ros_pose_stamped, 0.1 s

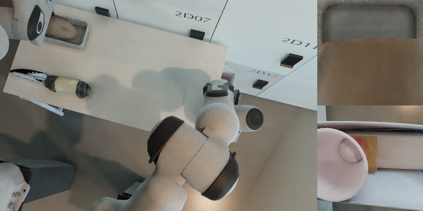R 438 -464 -29, 9 26 -96, -100 0 -10, 26. L 603 251 72, -1 0 -100, 100 0 -1, 78. Camera 209 -278 1346, 15 4 -99, 25 -97 0
right_pose: {position: {x: 0.4378, y: -0.4635, z: -0.0286}, orientation: {x: -0.705, y: 0.695, z: 0.057, w: 0.126}}
right_gripper: {position: 0.0262}
left_pose: {position: {x: 0.6026, y: 0.2511, z: 0.0715}, orientation: {x: -0.706, y: -0.709, z: 0.003, w: 0.002}}
left_gripper: {position: 0.0780}

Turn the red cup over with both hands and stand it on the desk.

right_pose: {position: {x: 0.4374, y: -0.4644, z: -0.0293}, orientation: {x: -0.705, y: 0.696, z: 0.058, w: 0.126}}
right_gripper: {position: 0.0284}
left_pose: {position: {x: 0.6027, y: 0.2511, z: 0.0714}, orientation: {x: -0.705, y: -0.709, z: 0.003, w: 0.002}}
